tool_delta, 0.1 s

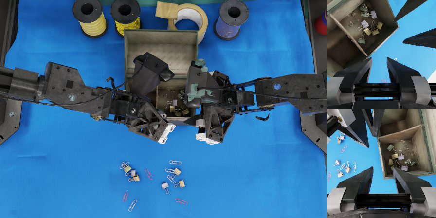R 73 659 143, -58 82 0, 16 11 98, 33. L 3 668 128, 49 87 3, 70 -38 -60, 27. Camera 781, 2 97 23, 100 -2 0

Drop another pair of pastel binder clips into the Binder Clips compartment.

R499463498502499494501 L470515487505496490501
